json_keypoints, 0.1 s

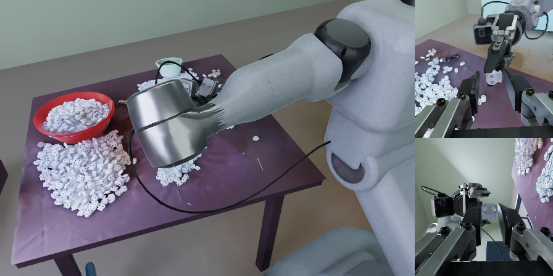R 379 196 189, -15 99 0, 0 0 -100, 21. L 374 207 195, 45 -83 -34, -88 -48 0, 29. Camera -405 691 784, 68 -37 -64, -47 -88 0
{"right": {"points": [396.8, 77.4, 189.4, 379.1, 196.1, 209.9, 379.0, 196.0, 168.7]}, "left": {"points": [319.8, 306.0, 234.9, 352.3, 195.1, 194.5, 395.3, 218.4, 194.7]}}

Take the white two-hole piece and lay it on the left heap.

{"right": {"points": [397.3, 77.4, 189.3, 379.5, 196.1, 206.6, 379.4, 196.1, 172.2]}, "left": {"points": [318.0, 305.8, 233.5, 355.8, 198.0, 192.5, 387.3, 215.1, 192.5]}}
